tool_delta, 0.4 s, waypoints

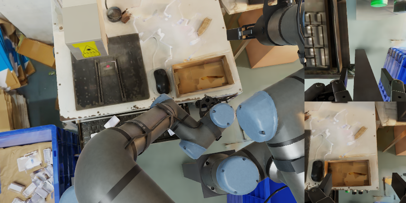R 259 597 351, -7 88 46, 98 -2 18, 87. L 215 1029 144, 0 100 0, 99 0 16, 53. Camera 1013, 0 97 25, 100 0 0

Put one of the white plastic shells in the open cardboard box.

L510362409500500500499
